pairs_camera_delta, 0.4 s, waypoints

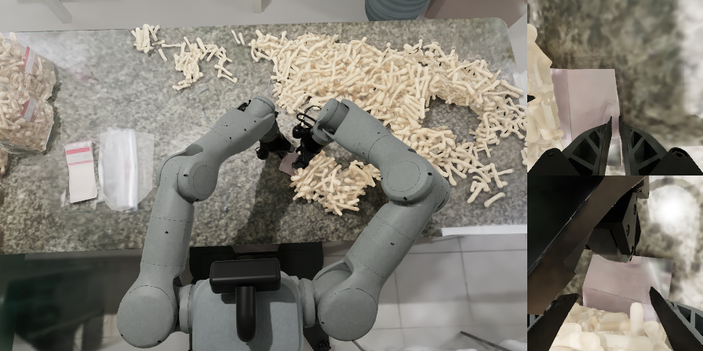R 113 -59 1074, -38 41 83, 32 -78 53, 76. L 74 -68 1109, 36 42 83, -79 -34 51, 9. Camera 1082, 0 -23 -97

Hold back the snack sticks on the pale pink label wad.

R: position x=-2 y=+5 z=+4 rotation rx=-0.3 ry=-0.3 rz=+0.0 grip=-1 | L: position x=-16 y=-10 z=+0 rotation rx=+1.6 ry=-2.0 rz=+0.5 grip=-9
